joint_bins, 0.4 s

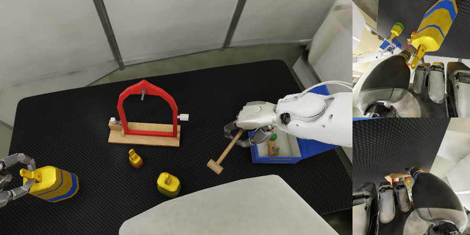R joints 132 -49 -75 103 -78 -16 21, 392 -193 129, -17 31 -94, -87 -49 -1, 8, tips -39 -88 194, -36 -101 194, -20 -77 99, -1 -80 93, 17 -86 82. L joints 103 -102 -18 107 -84 18 17, 383 358 234, 8 -55 -83, 99 10 3, 15, tips -42 85 194, -42 109 195, -21 76 101, -1 78 95, 16 83 83. Camera 176 45 780, 46 -11 -88, -23 -97 0

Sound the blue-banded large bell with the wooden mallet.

128 128 128 128 128 128 128 0 128 128 128 128 128 128 128 128 128 128 128 128 128 128 128 118 149 109 89 134 100 131 0 128 128 128 128 128 128 128 128 128 128 128 128 128 128 128
